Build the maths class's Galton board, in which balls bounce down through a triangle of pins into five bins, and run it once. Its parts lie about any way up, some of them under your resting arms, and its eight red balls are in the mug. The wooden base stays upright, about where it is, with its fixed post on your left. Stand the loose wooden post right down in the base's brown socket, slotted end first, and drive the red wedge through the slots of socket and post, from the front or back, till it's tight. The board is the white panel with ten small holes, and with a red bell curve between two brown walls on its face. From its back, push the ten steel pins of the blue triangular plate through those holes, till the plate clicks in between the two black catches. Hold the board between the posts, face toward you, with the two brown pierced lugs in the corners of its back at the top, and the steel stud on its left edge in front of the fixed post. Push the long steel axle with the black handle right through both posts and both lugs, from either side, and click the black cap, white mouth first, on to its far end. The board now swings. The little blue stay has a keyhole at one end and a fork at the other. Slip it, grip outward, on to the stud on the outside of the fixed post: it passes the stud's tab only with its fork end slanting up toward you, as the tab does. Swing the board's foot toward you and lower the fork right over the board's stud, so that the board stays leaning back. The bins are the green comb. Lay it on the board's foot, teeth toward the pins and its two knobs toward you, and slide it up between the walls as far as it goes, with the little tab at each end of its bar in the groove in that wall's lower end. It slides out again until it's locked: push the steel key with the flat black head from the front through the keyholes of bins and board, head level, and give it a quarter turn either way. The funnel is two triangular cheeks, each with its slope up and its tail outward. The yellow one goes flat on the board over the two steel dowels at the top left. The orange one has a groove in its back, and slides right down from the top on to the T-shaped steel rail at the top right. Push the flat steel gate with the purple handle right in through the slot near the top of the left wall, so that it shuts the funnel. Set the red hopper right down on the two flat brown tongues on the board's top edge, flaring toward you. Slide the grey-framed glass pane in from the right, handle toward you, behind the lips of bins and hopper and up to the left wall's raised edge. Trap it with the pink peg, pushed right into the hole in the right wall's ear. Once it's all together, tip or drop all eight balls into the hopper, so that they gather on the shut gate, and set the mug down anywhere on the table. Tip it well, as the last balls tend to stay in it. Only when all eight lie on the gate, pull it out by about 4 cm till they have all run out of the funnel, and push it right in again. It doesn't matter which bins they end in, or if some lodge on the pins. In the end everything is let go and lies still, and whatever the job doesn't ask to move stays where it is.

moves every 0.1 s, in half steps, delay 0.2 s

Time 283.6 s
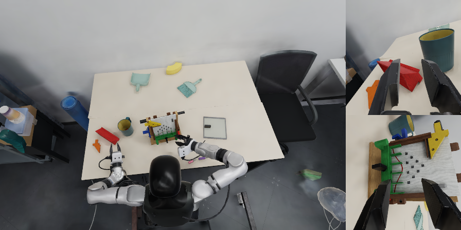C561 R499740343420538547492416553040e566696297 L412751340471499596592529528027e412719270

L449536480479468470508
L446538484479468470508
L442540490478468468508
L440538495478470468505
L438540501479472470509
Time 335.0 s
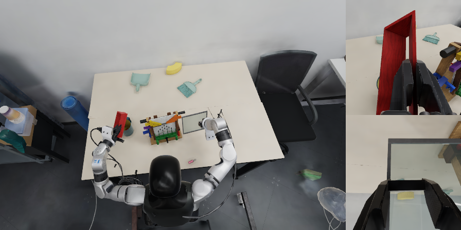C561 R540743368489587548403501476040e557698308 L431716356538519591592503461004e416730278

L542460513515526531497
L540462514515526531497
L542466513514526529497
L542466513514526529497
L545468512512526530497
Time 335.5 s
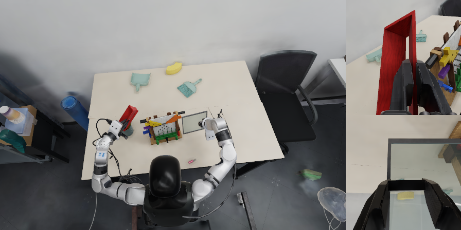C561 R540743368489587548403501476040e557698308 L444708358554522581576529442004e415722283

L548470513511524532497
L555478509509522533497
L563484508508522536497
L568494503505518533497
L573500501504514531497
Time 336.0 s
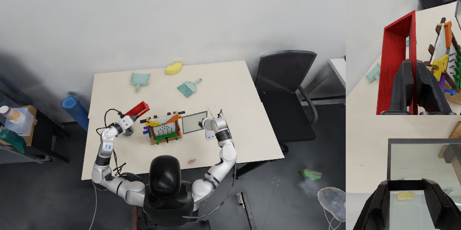C561 R540743368489587548403501476040e557698308 L458702360564531570551551431004e417714292

L559504498501508526497
L560502496500506524497
L563504497500504524497
L566504495502504523497
L544502499502500514497
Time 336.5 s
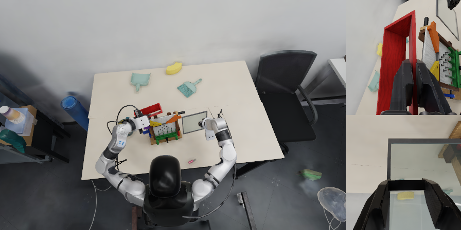C561 R540743368489587548403501476040e557698308 L475703358563545563529561427004e423708300

L532502507502500510497
L530500512503500507497
L531496514505500506497
L522494514504498505497
L515490513
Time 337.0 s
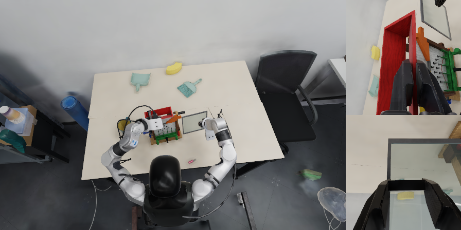C561 R540743368489587548403501476040e557698308 L485707357559554560517564425004e428705306

L508490516504496498497
L502488519505496496497
L501488521506496495497
L503486521508498494497
L503490521506498495497
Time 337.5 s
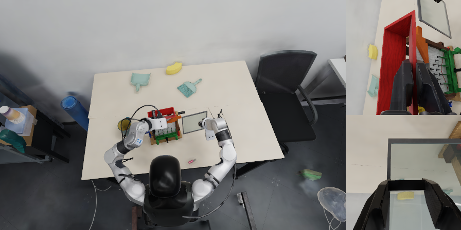C561 R540743368489587548403501476040e557698308 L487710359557557560516564425004e431704308

L501488517506498495497
L502484513506498495497
L500482509506498493497
L502480508506498493497
L501480506506498493497
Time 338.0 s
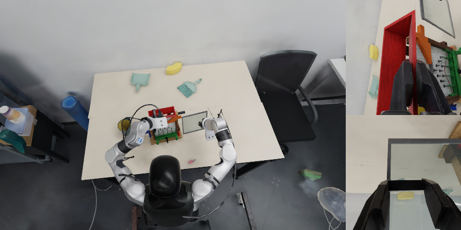C561 R540743368489587548403501476040e557698308 L487711361557556560515564425004e431705308

L501478506504498494497
L498482505505498496497
L498488505
L503492501
L502496499
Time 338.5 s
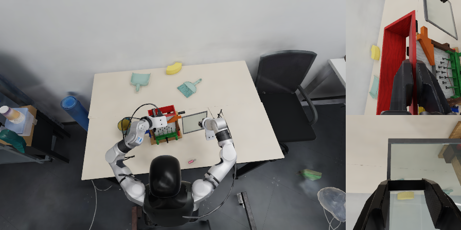C561 R540743368489587548403501476040e557698308 L487709362558554561518565426004e432706309

L502496499
hold
hold
hold
hold
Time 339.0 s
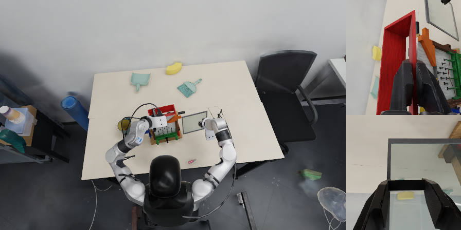C561 R540743368489587548403501476040e557698308 L488709362558554562518565426004e432706309

L499506498497500499497
L500512496495500498497
L500514496494500496497
L501512497495500498497
L501508497
L501506497
L501506497
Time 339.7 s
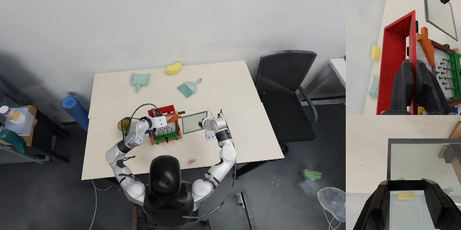C561 R540743368489587548403501476040e557698308 L487710362558554561519564426004e432706309

L501506497
L502504499
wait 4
L501504497
L501508497
L499510498
L499508498
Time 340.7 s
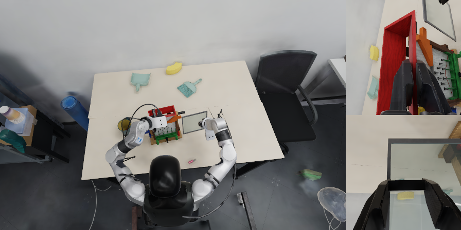C561 R540743368489587548403501476040e557698308 L488711361558555560519563425004e432707309

L501508497
L499506498500500500497
L497504499
hold
hold
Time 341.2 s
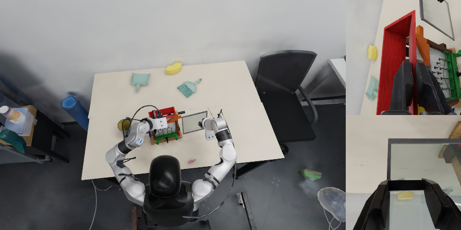C561 R540743368489587548403501476040e557698308 L488713361558555560518563424004e431708308

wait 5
L499506498
L501512497
L501514497
L501512497498500501497
L501512497
L501512497496500502497
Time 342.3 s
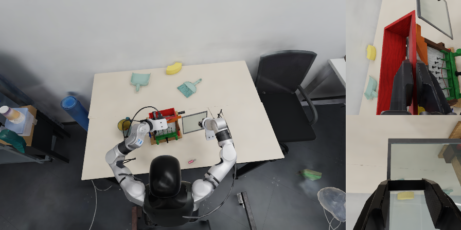C561 R540743368489587548403501476040e557698308 L488715360558555560518563424004e431709308

L500514496
L501512497
L501510497
L501510497
L501510497
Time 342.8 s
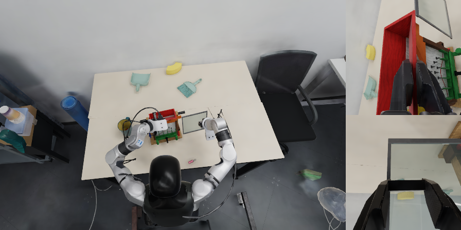C561 R540743368489587548403501476040e557698308 L488716360558555560518563424004e430710308

L501510497
L501510497
L501508497
L501508497
L499508498
L500506500
L500506500
L500506500
L501506497
L501506497
L502504499
L502504499
L502504499
L501504497
L501504497
L501504497
hold
R488502503 L500502500498500501515
R476504505501502502490 L500500500500500500515
R465506506 L500494500502500499510
R465504506 L501484502505500497500
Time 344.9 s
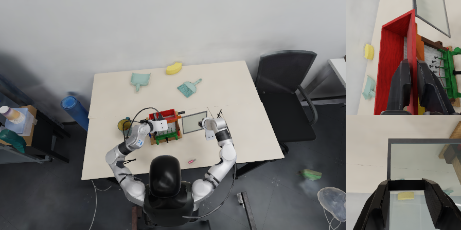C561 R539743369490587548403501476040e556698308 L488718359558558558517561422017e430710308

R469502504 L499460483505500497500
R475502503 L494438465507500497500
R483500501 L495440467510500498500
R487500502 L479450466509498487500
R494498501 L462458463509492478500
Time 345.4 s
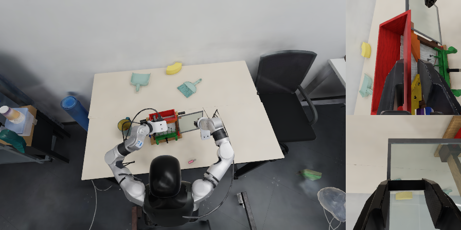C561 R534744370489587549403501477040e555699310 L487715356557559557518560422018e429709307

R494498501 L443472465509490467500
R496498500 L435486475510486460500
R496498500 L455474490514490469500
R496498500 L458464491521492470500
L445474491519488466500
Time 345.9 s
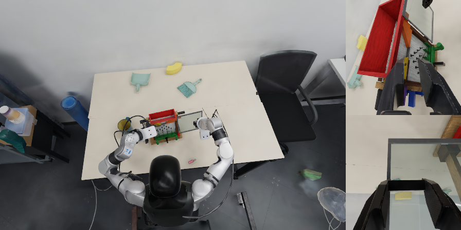C561 R533744370489587549403500477040e555699310 L476718348563550559535549421018e421718297

L451482495516488473500
L456466496521490474509
L457472494519490475509
L450486493515488475505
L468472498517492485500
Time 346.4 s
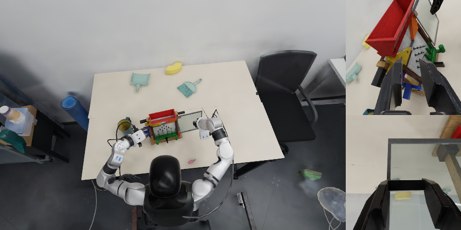C561 R533744370488587549403500477040e555699310 L466721346568535565552540424026e418729286

L471474500515492490514
L472482502511492490514
L471490500510492489507
L474486501512492492500
L479486501511492495500
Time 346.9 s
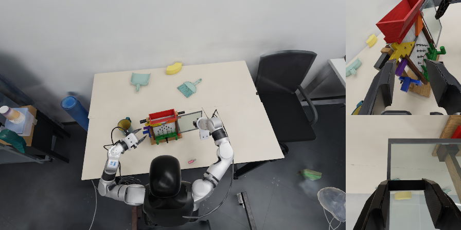C561 R533744370488587549403500477040e555699310 L460721344568525569560535428039e418735278

L479486501509494496500
L480488501508494494500
L479488501508494494500
L486486502510494498500
L490484502509496500500
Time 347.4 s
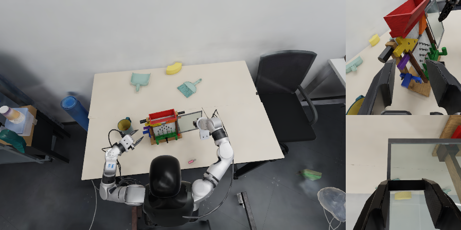C561 R533744370488587549403500477040e555699310 L456722343568520571564531430039e419738275

L495486503510496502500
L495486503508498503500
L497486504508498503500
L497486504509498505500
L497486504508498503500
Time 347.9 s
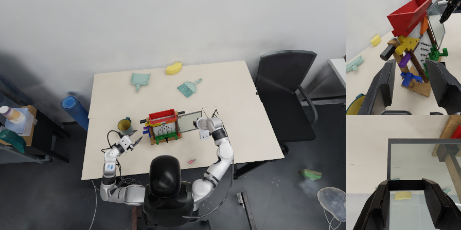C561 R533744370488587549403500477040e555699310 L455722343567518572565531431039e420739274

L499490503
L500494500
hold
hold
hold
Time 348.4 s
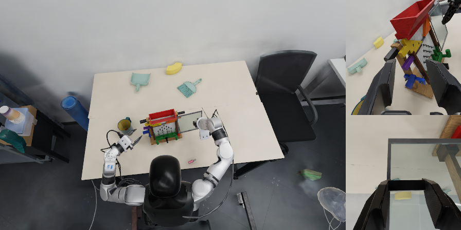C561 R533744370488587549403500477040e554699310 L454720344567517573566534432039e420739274

hold
R496500502
R492500502501498502490
R494498501
hold
R499500498
R496500497
R493500499
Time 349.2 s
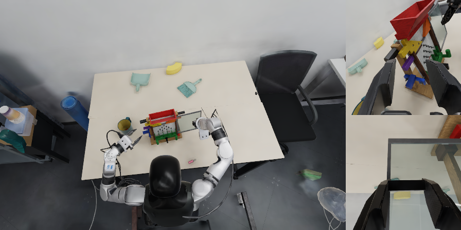C561 R532744370487586549403500476040e554699310 L454720344567517573565534432039e420739274

R495500498
R494502496
R492502497
R490502498
R492502497
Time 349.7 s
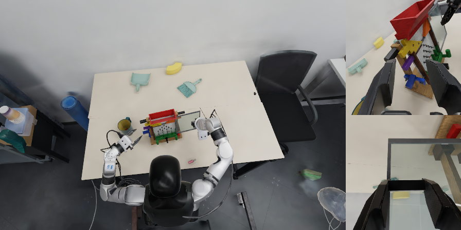C561 R530743369488586549403500476040e554700310 L454720344567517573565534432039e420739274

R494502496
R497502499
hold
hold
hold
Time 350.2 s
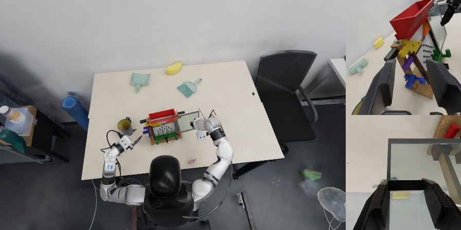C561 R529743369488586549403500476040e554700311 L454720344567517573565534432039e420739274

hold
hold
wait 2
R485500496
R470500492
R456500488
